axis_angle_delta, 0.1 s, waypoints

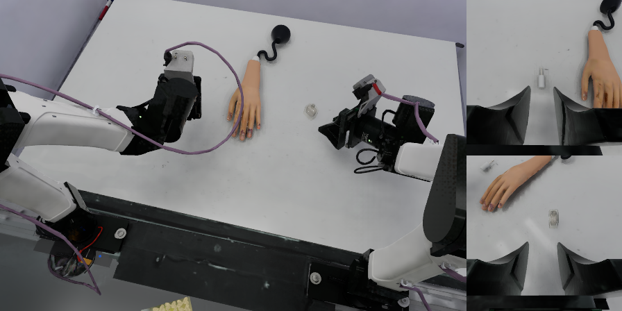R 362 -208 64, 57 75 -35, 76 -64 -13, 45. L 349 148 96, 93 11 -36, 12 -99 -1, 36. Camera -98 -71 722, 44 10 -89, 22 -98 -1

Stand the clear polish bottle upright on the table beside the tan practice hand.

right position: 1.7 -0.2 3.0; rotation: -0.14 -0.99 -0.01 8.2; gripper: 4.6
left position: -0.3 0.3 0.4; rotation: -0.18 -0.24 0.95 1.4; gripper: 3.6
